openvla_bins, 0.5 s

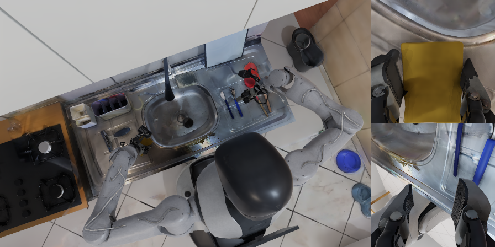R 287 -127 1245, -58 32 75, 73 -19 65, 47. L -223 103 1307, 26 -25 93, 78 62 -5, 66. Camera 1345, 0 -13 -99

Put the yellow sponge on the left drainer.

128 128 128 128 128 128 101 86 159 129 128 129 129 53
